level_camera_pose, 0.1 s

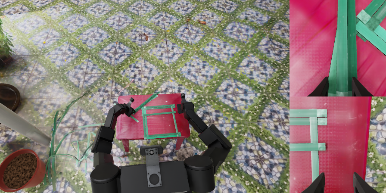R 259 1146 603, -3 94 35, 100 0 9, 33. L -120 1226 640, 51 80 32, 69 -17 -70, 26. Camera 1245, -2 85 53, 100 2 0
R565786401497594535600500509033 L470806410551580532569483430026

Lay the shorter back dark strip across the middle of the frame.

R565786401497594535600500509034 L471806411551580531569483429026
